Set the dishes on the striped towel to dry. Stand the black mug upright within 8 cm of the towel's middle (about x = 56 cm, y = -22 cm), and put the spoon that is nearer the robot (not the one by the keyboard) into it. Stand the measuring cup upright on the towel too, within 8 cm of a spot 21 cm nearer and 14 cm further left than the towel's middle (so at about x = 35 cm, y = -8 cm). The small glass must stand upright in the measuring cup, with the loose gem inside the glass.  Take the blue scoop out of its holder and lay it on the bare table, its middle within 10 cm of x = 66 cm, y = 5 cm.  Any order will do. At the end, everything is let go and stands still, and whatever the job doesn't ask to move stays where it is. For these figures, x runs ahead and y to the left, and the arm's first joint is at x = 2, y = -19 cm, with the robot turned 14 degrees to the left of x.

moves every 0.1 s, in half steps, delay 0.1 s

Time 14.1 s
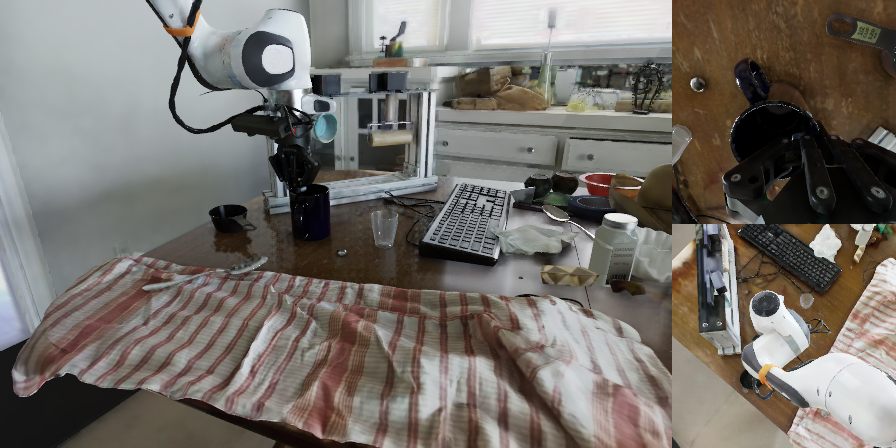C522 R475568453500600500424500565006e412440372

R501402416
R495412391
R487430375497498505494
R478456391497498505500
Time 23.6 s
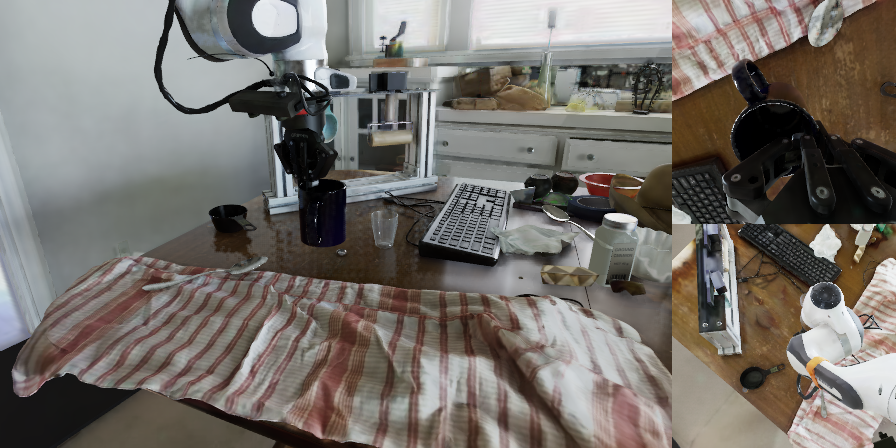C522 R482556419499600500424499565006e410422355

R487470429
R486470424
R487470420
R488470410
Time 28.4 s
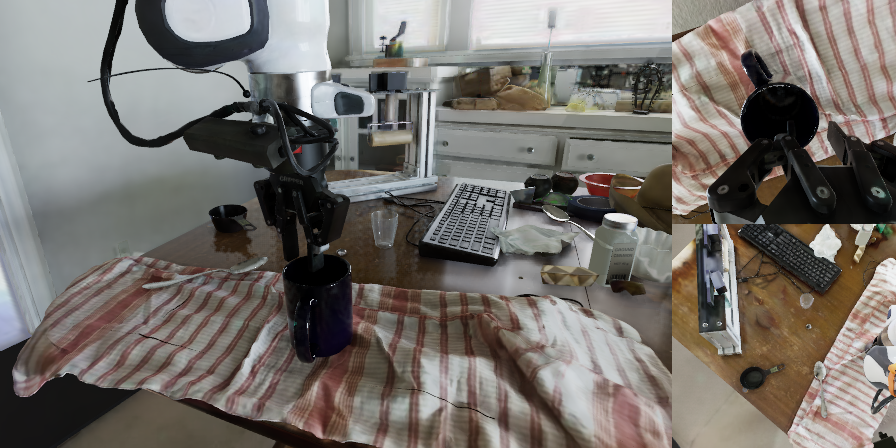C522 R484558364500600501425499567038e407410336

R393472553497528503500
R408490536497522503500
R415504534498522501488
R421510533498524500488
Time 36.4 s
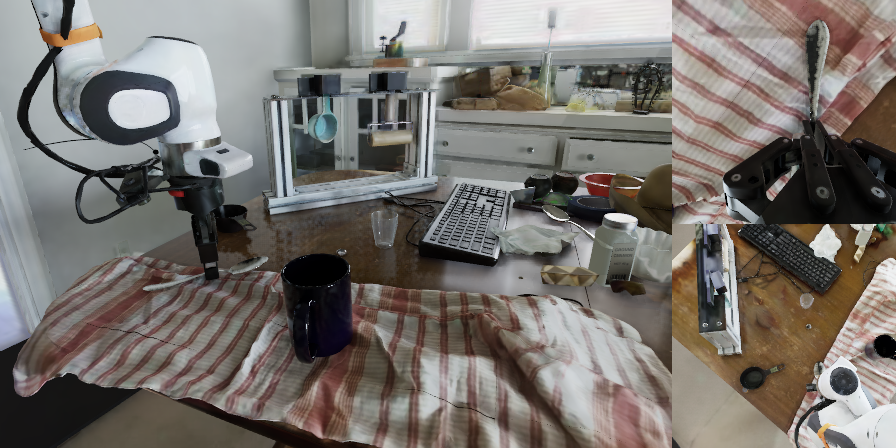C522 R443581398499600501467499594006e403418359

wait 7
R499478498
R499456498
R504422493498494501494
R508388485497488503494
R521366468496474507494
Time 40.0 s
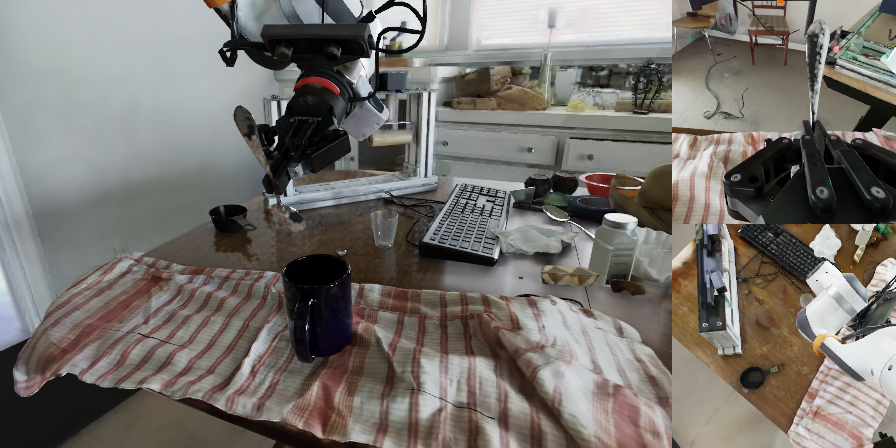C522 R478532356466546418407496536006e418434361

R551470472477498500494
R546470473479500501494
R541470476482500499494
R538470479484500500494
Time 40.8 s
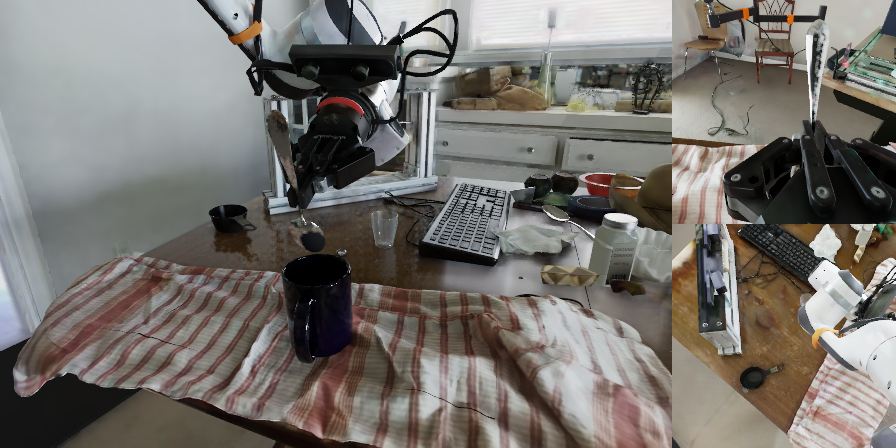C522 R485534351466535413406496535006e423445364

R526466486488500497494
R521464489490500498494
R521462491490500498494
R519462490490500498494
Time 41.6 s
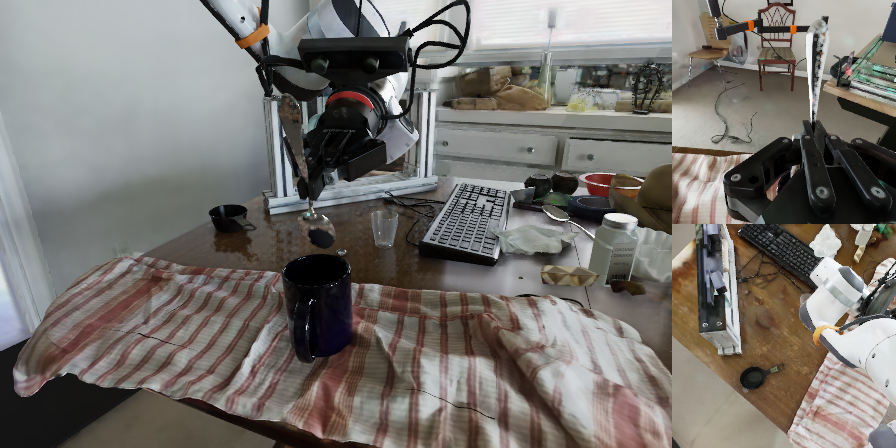C522 R488530349467532411406498535006e423447364

hold
hold
hold
hold
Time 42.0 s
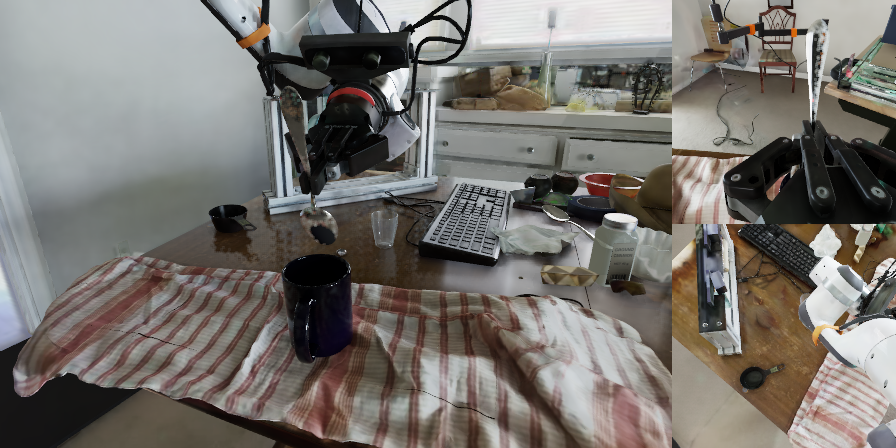C522 R488529349467531411406499534006e423447364

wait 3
R500524500
R501546502
R501576502
R503598503
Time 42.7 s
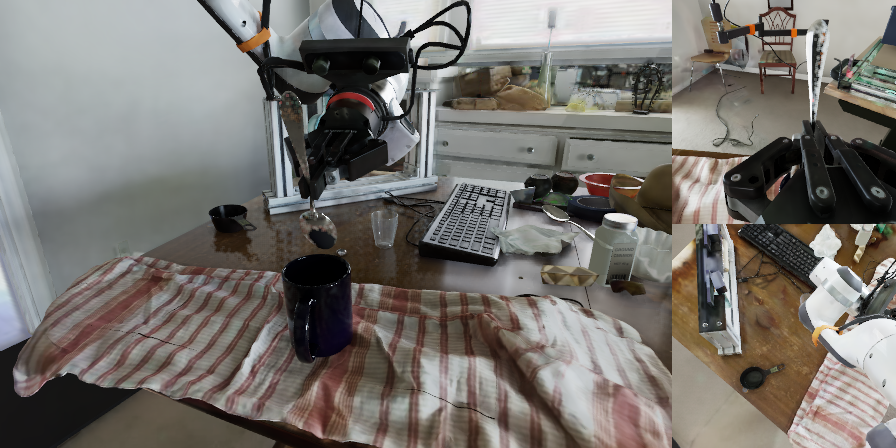C522 R488531349467530410406498534006e424449365

R503604505
R501602504
R500588506503504495494
R500576508505506495494
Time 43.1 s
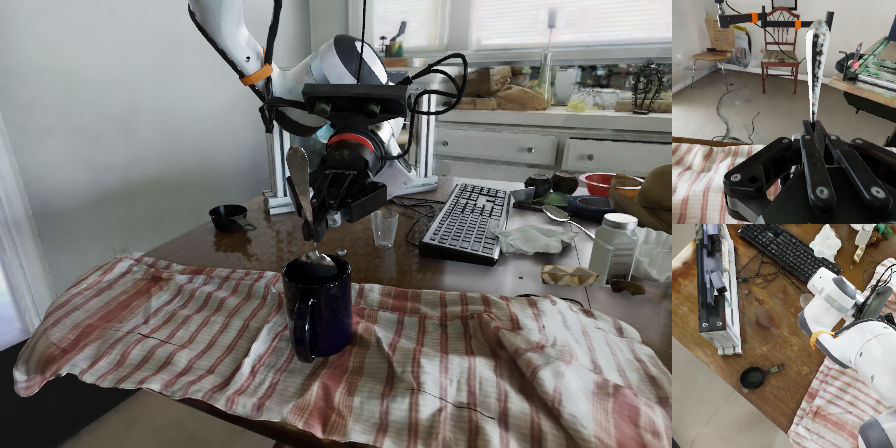C522 R488544348468528409405497532006e426457366

R499558510507506496494
R500546508507506496494
R500534508508506494494
R499526506508506494494
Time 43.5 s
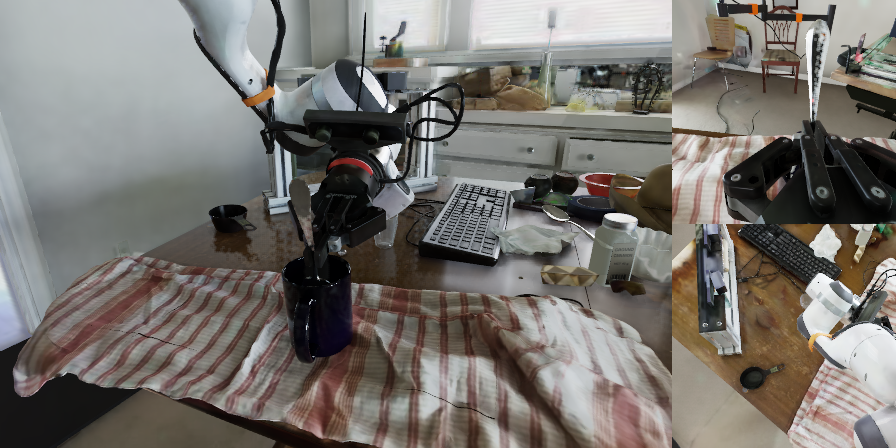C522 R488550348469527409405497532006e427462367

R499520506508506494494
R497518505507506496494
R497518505507506496518
R497518505507506496518
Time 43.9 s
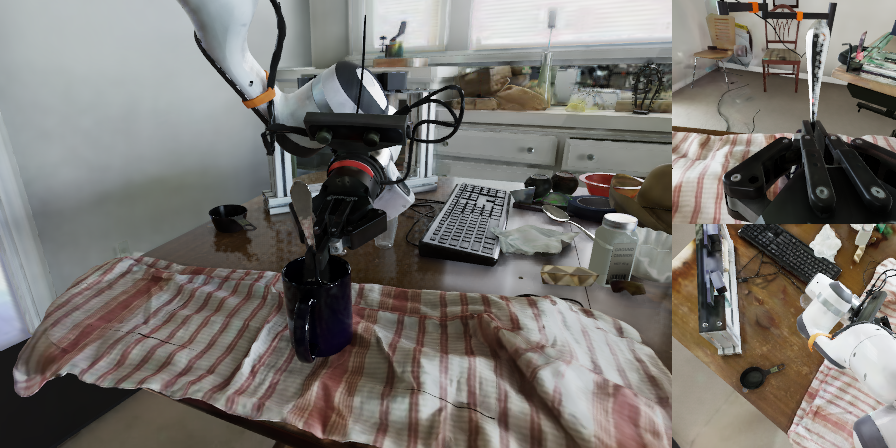C522 R489551349469528409405498532006e427463367

R497514503505506495518
R498510501505504497508
R507494522
R515478545
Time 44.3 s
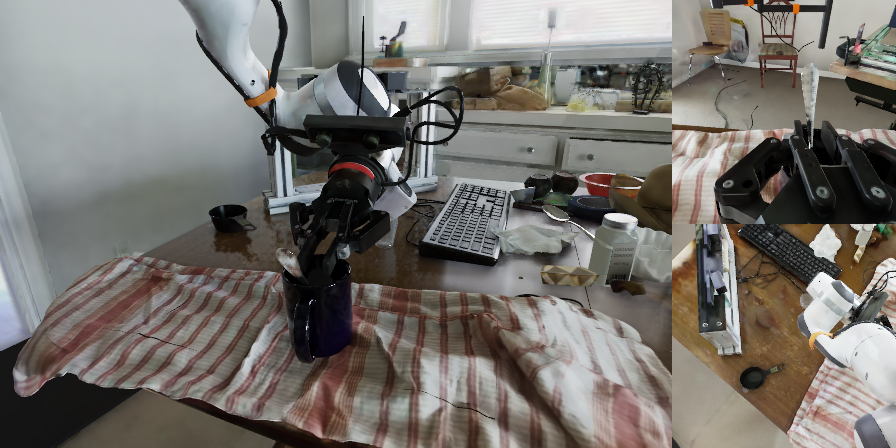C522 R488553349467531411406499534024e427463367

R512470573504496499500
R505468592509492498500
R499472593510488501500
R484478595515482500500
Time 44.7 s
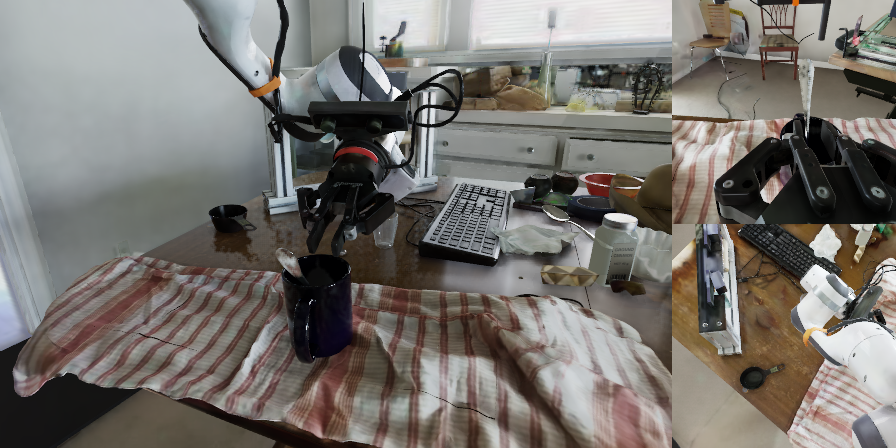C522 R491550358469536412406501533024e426464368

R472484594519478499500
R469488581521478499500
R459490578525474498500
R450490574528472497500
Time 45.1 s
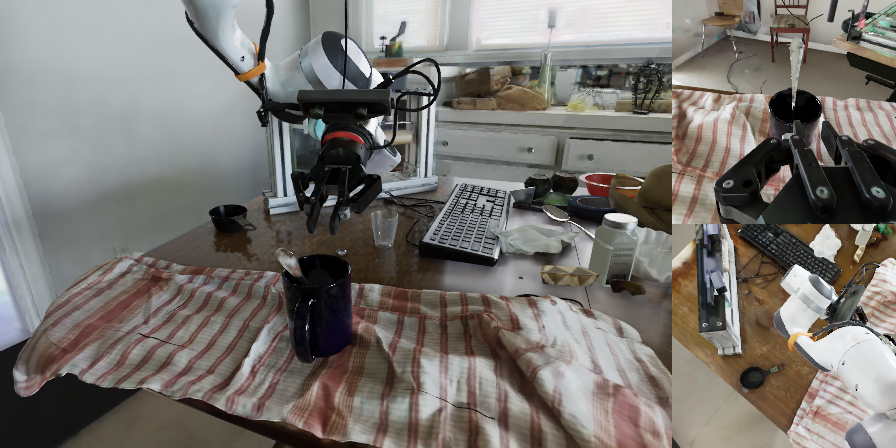C522 R490551373478546414403500524024e423461371

R451490555523476498500
R440490555525474498532
R436494556528472497532
R442496541523476498529
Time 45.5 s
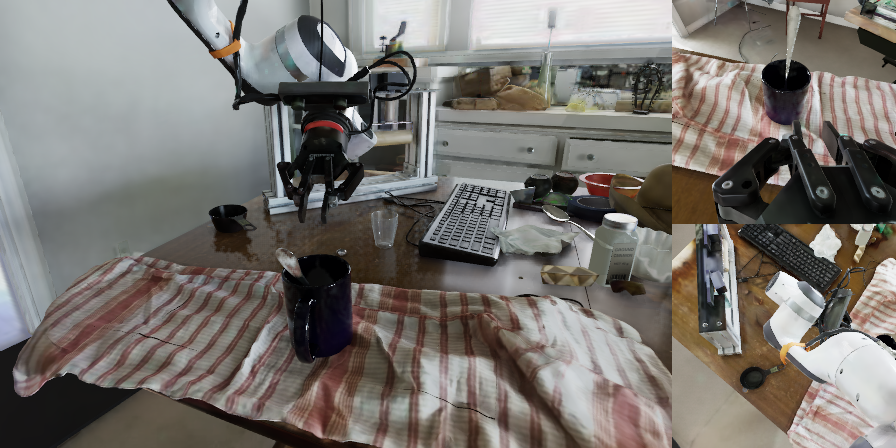C522 R486552385489559420401499513031e418450372

R437496544525474500520
R434498547527470501510
R444498535523474500500
R438498540524472502500
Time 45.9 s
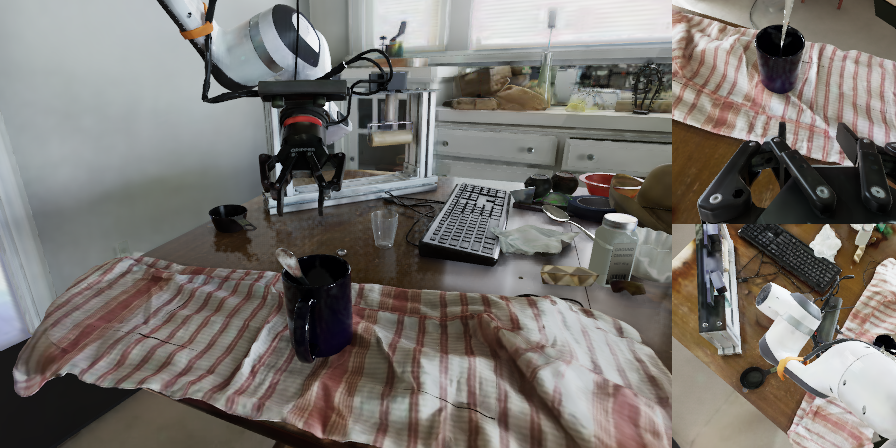C522 R481554395498571429400499502056e414440370

R437498546526470503500
R444498533520472501500
R441498538524470504500
R439500544526466505500
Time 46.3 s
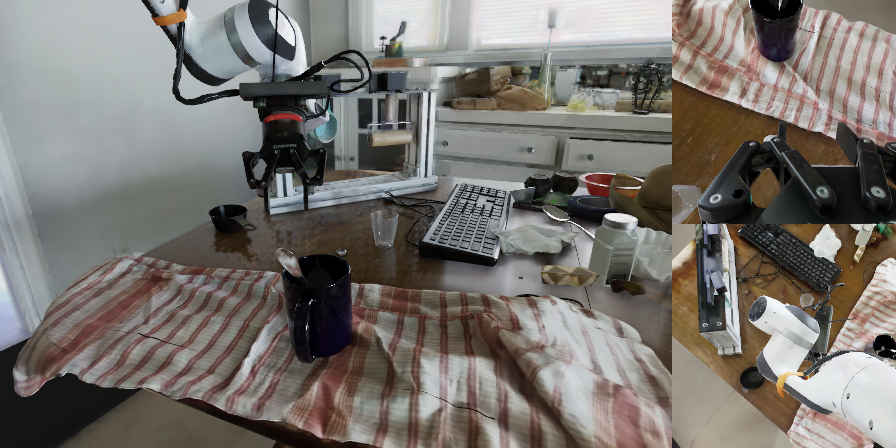C522 R475556404505580440400500492056e411433368

R448500532521470505500
R443500537523468508500
R442504543527464509500
R448502532520468509500
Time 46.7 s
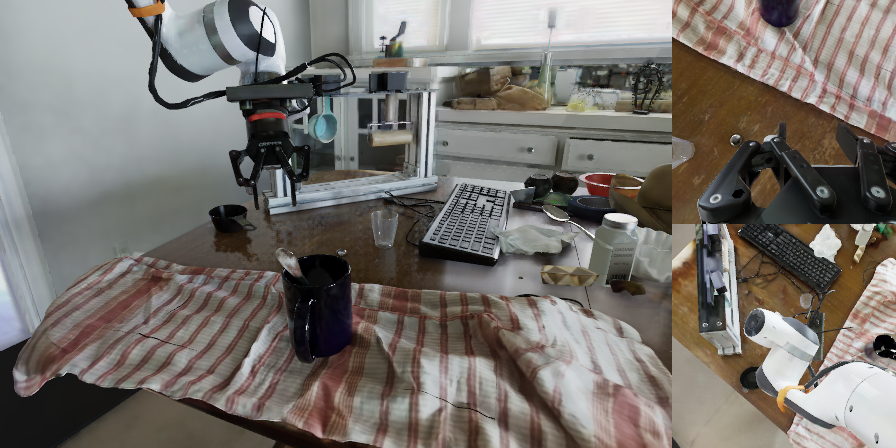C522 R469558414510588453402501482056e408428366

R444504535522468510500
R439504544526464513500
R446504534522468512500
R441506538523468514500
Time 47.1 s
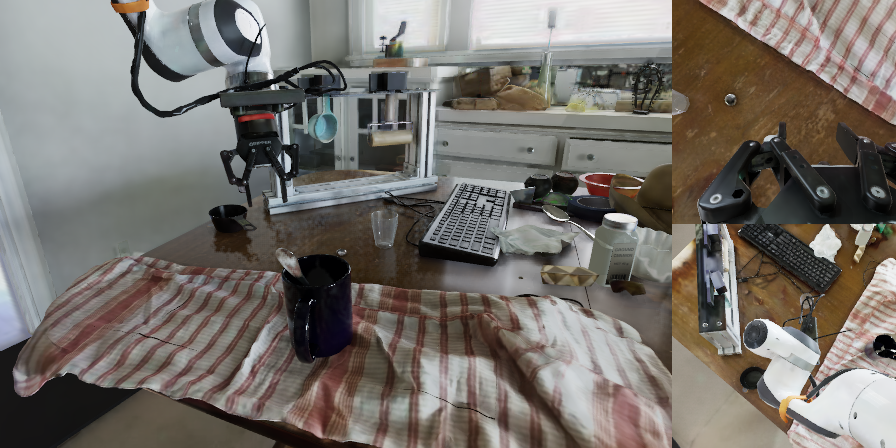C522 R464560423512594467405501470056e407426364

R437508544525466515500
R444506535521470514500
R439510536521468514500
R441512537521468514500
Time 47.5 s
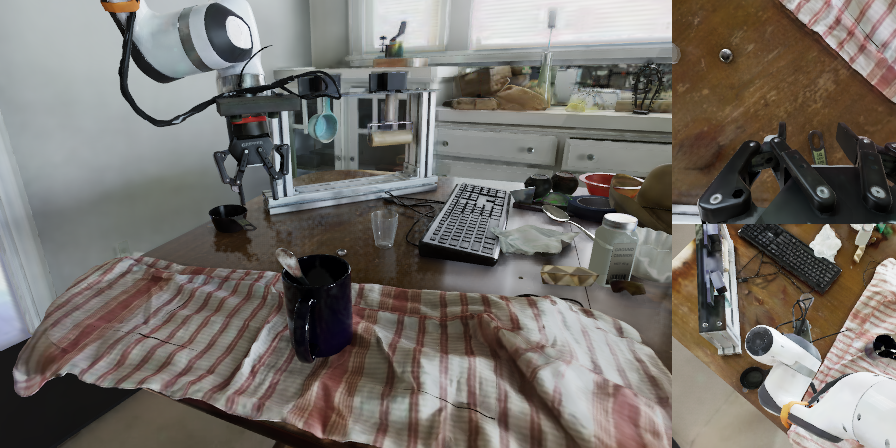C522 R459562432509598481408501460056e408425362

R441514538519468513500
R445520529515472512500
R453526523514474512500
R459530516510478511500
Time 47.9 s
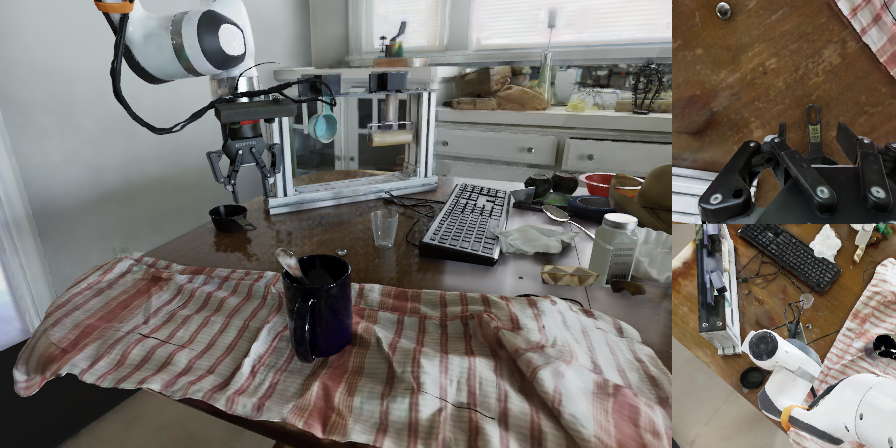C522 R454563440506600492413502451056e409425361

R462530511508480510500
R465528509506482508500
R467524508504482507500
R467522508504482507500
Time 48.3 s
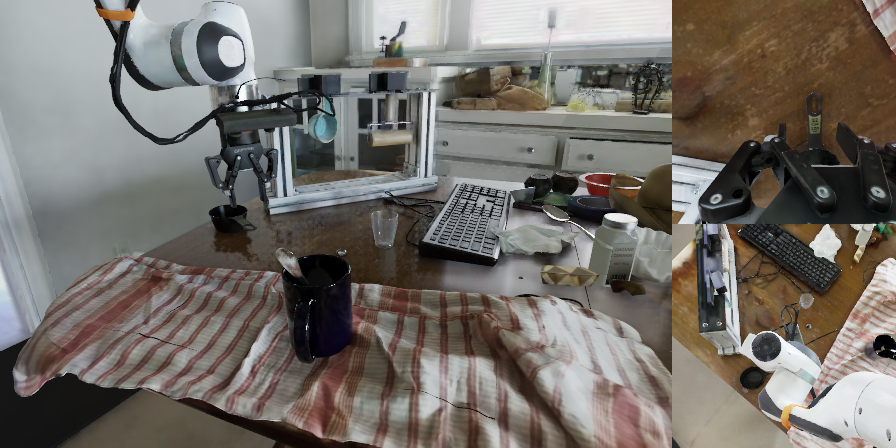C522 R452566442503600497415501447056e411427361

R469520509504482507500
R471520509505484505500
R474516506503486505500
R475514502501486504500
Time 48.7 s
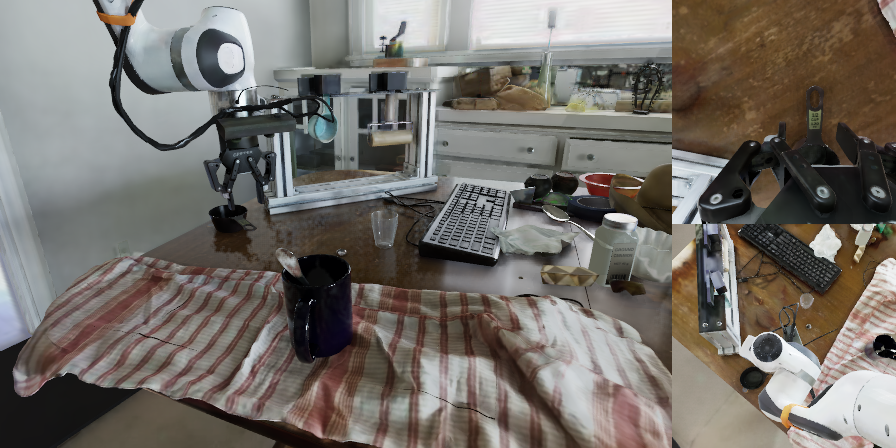C522 R450568444501600500416501445056e412428362

R477510500501486502500
R479508501501488502500
R480508499500488502500
R478508496500488502500
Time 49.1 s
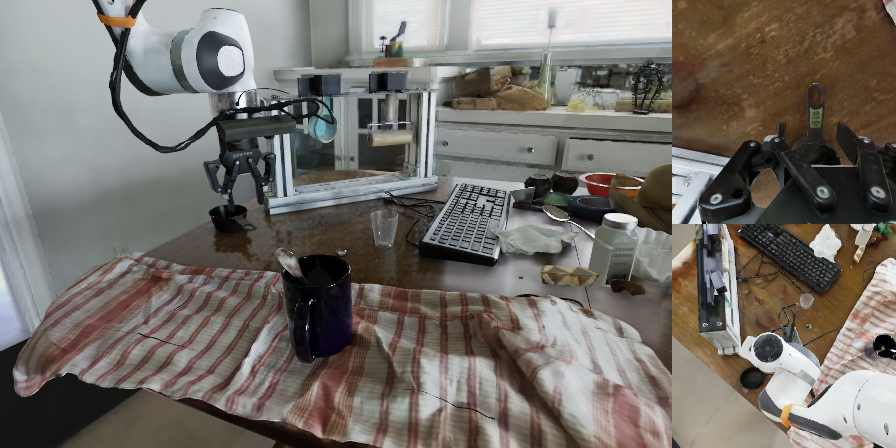C522 R450568445501600500417501444056e412428362

R480508497500490502500
R485506494500494502500
R491502494
R495500495
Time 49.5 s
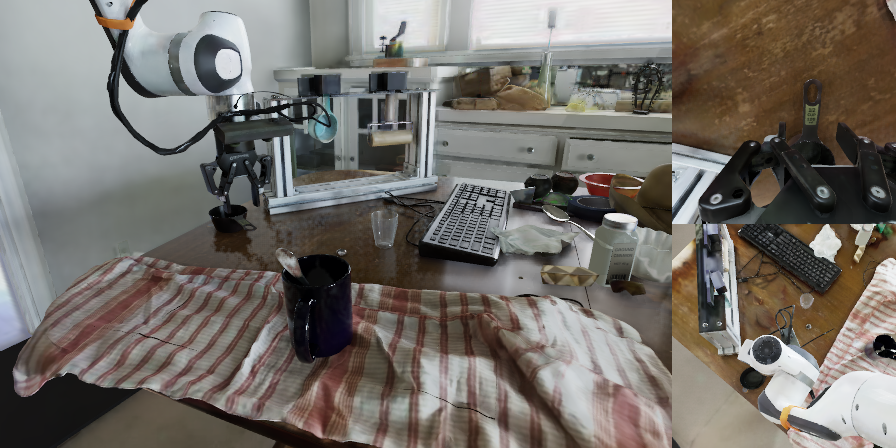C522 R448570445500600500419500441056e413429362

R499498496
R500496498
R500496498
R500496498
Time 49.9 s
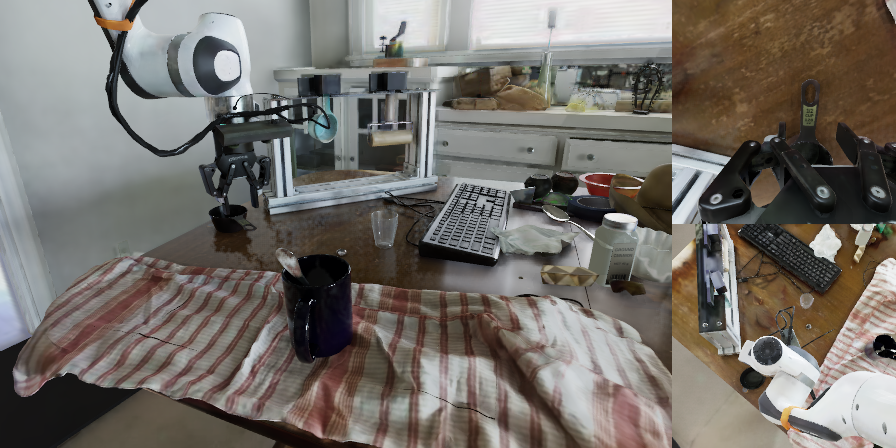C522 R447570444500600500420500440056e413429362

R500496498
R500496498
R500496498
R500496498
R500496498
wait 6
R500514500
R500524502
R500532502
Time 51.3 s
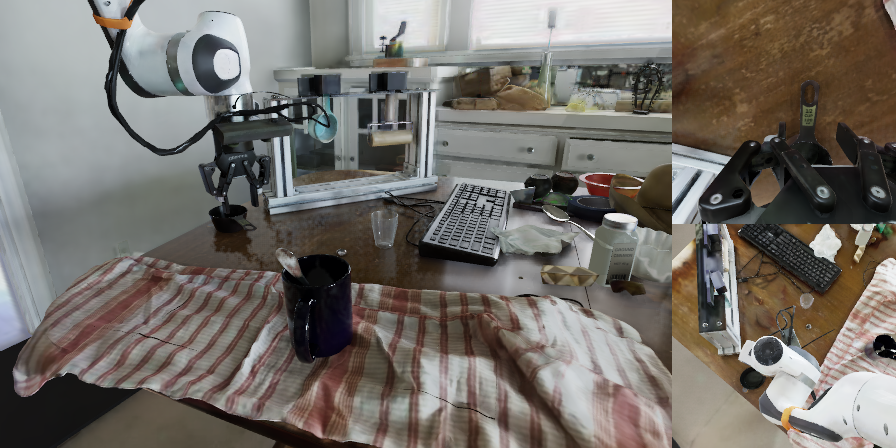C522 R447570444500600500420500440056e412428361

R501530504
R504534507
R506536508
R508538508
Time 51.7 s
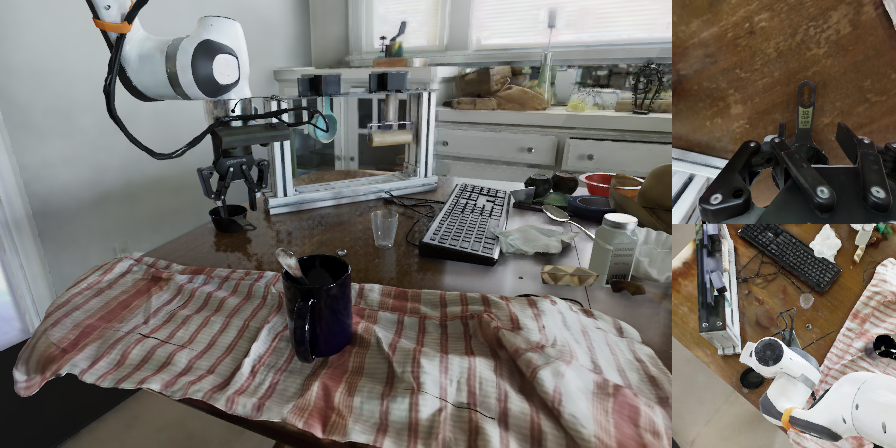C522 R446572443499600500420499440056e413429362

R508536508
R510536511
R511534513
R511530513
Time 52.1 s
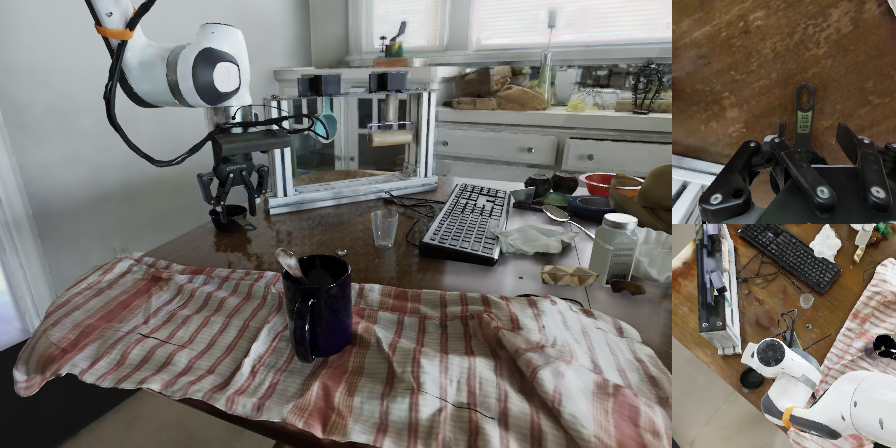C522 R446574443498600501419499441056e414431362

R513526514
R513522514
R513520516
R514518516500498494460
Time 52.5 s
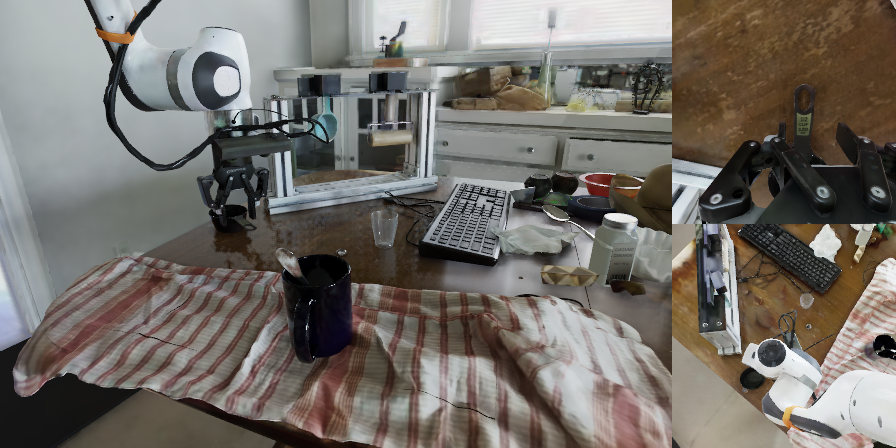C522 R446576443498600501419499441056e414431363

R511516515499500496460
R508514510499500498460
R505508505500500500460
R504502501500500500467
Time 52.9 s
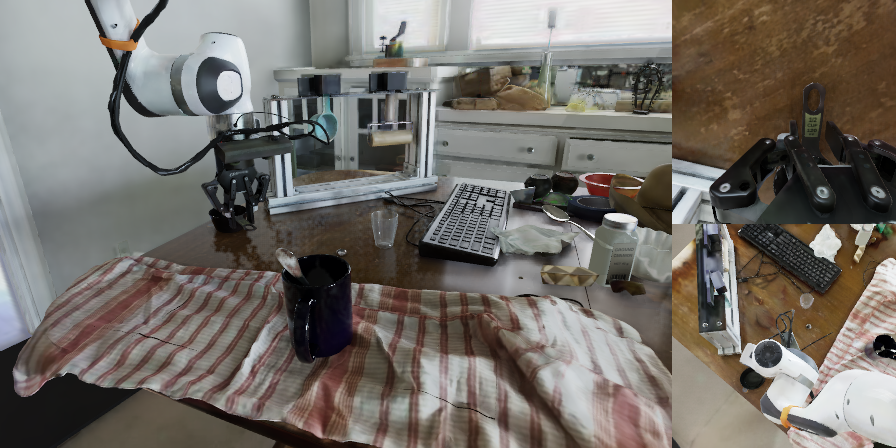C522 R447578444500600500420500440028e414433364

R502498499500500500477
R501496496500500500480
R499496498500500500480
R499496498500500500480
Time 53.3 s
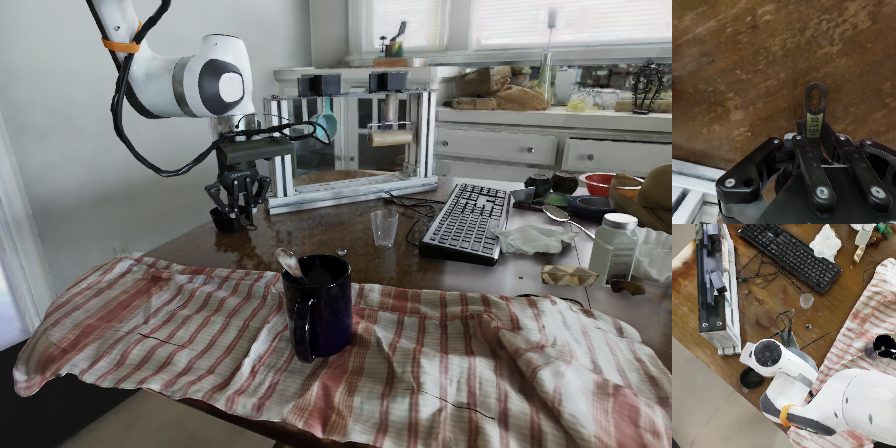C522 R447578445500600500420500440020e414434365

R499496498
R499496498
R499496498
R499496498
R499496498
R499496498
R499496498
R499496498
R499496498
R499498498
R499498498
R497498495
R497498495
R497498495
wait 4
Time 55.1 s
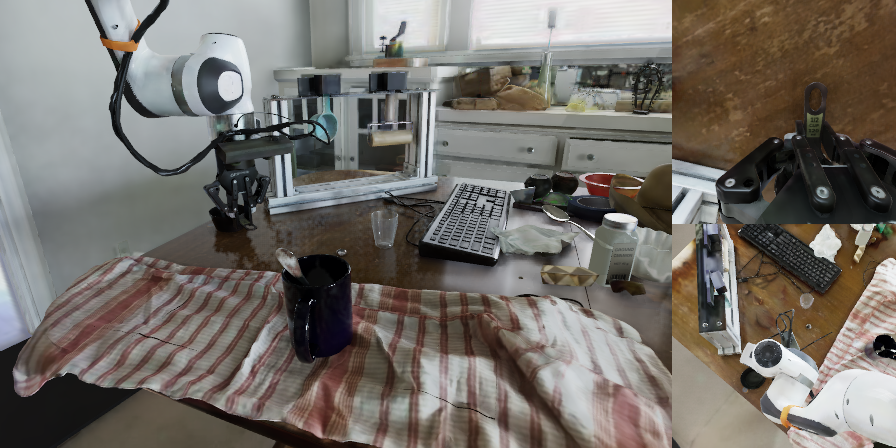C522 R447578444500600500420500440020e414433365

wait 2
R500482502
R500462502
R499438481
R494420459
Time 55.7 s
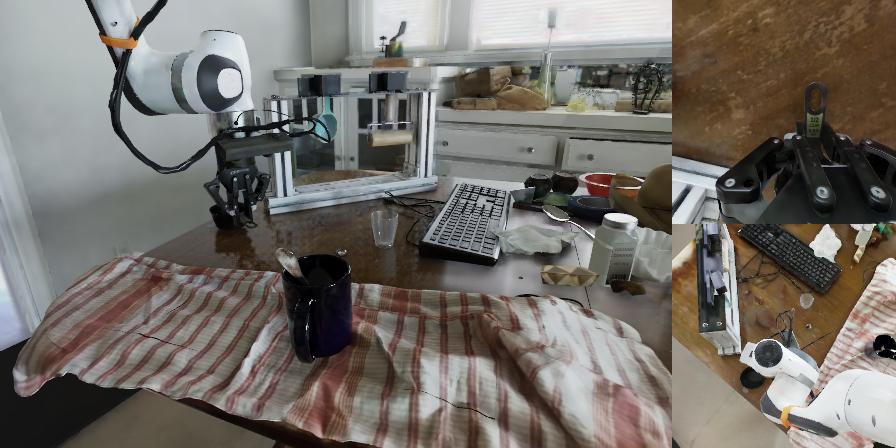C522 R448576445501600501420501440020e414432363

R490426427
R485438405
R481452396495498503490
R480468394
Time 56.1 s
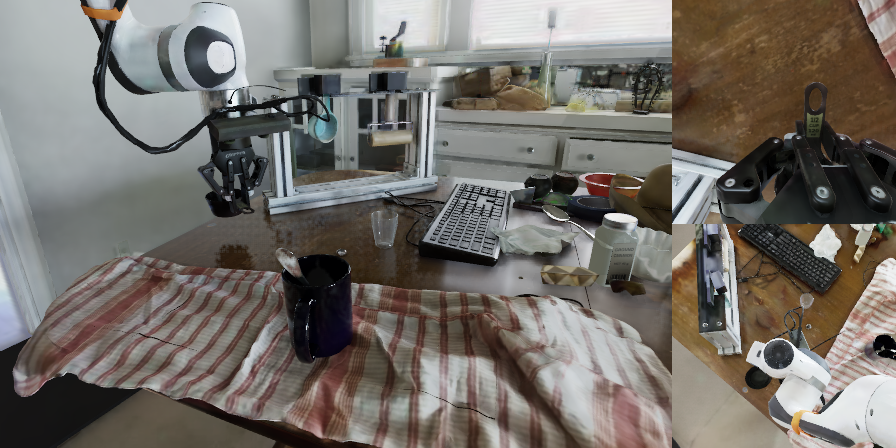C522 R448566437502600501419502441020e411423357

R479478398
R478484399
R480488400
R482490400
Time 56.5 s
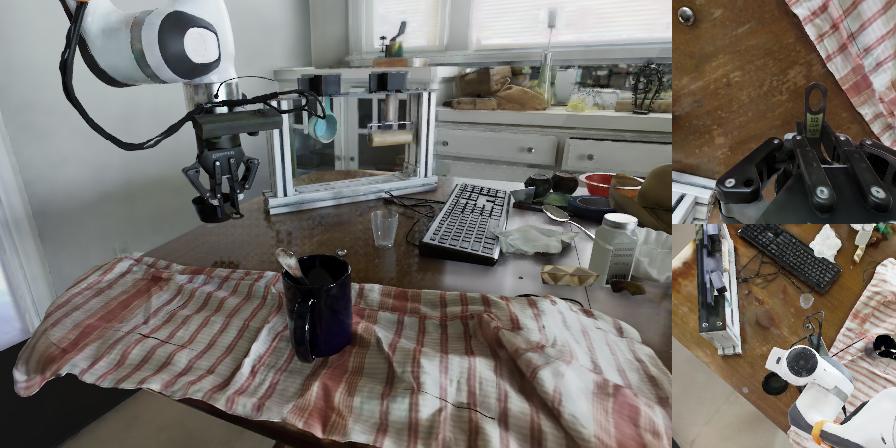C522 R446564421501600499419501441020e407416350

R484490403
R486490403
R485490405
R487490406
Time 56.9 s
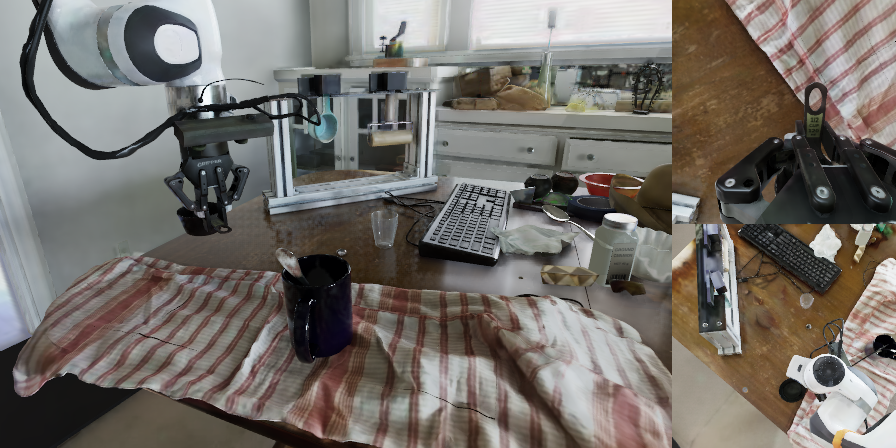C522 R444564406501600499419500441020e404411344

R487490406
R489490406
R491490407
R491494407
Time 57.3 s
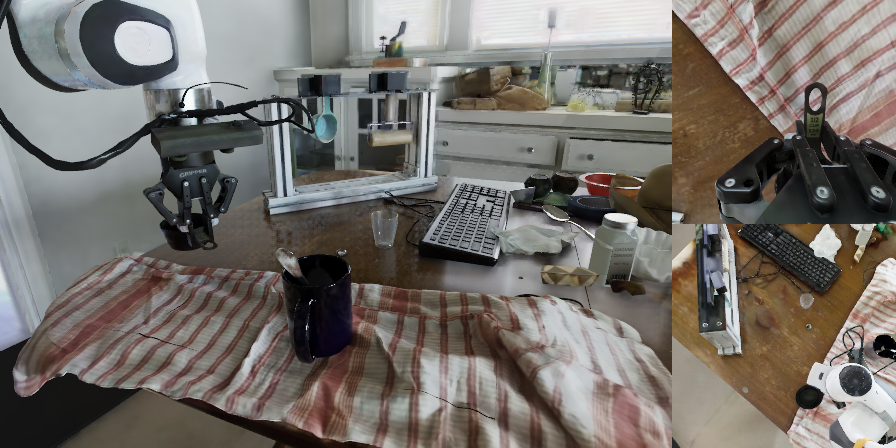C522 R443564391500600499419500441020e401407338

R493498407
R492500409
R496510412
R500516421
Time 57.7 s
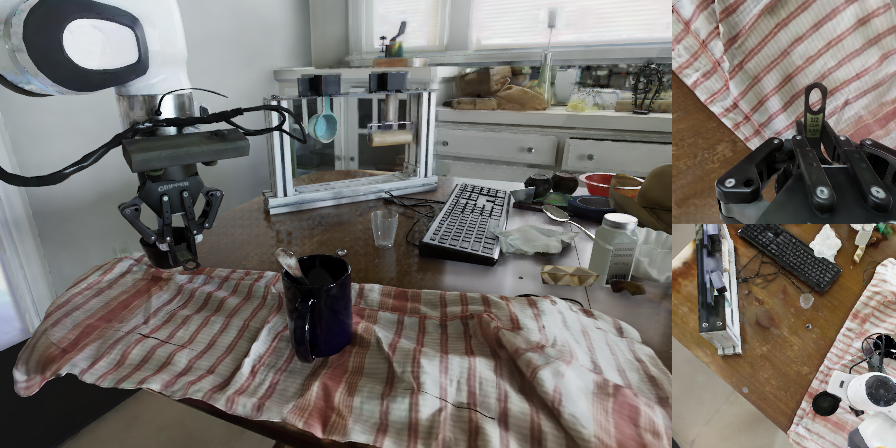C522 R440565377500600499419499441020e398405333

R503520431
R507516450
R508522467
R511526480
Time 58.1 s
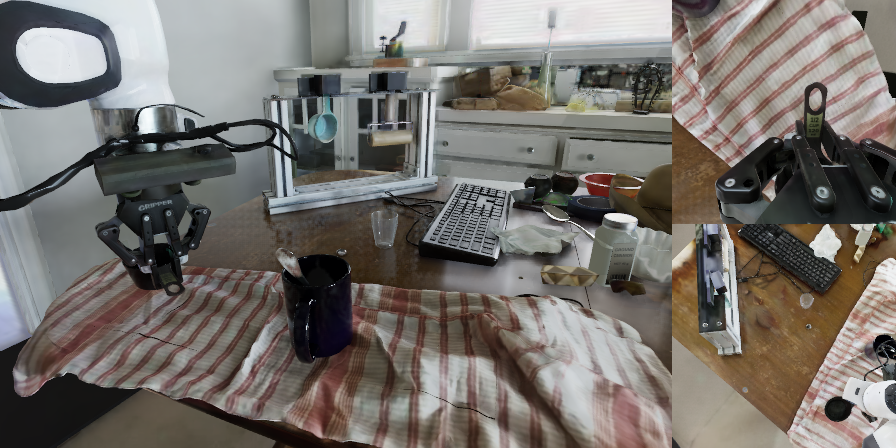C522 R439567366500600499419499442020e399405331

R511532488
R509534496
R508534500
R509528504
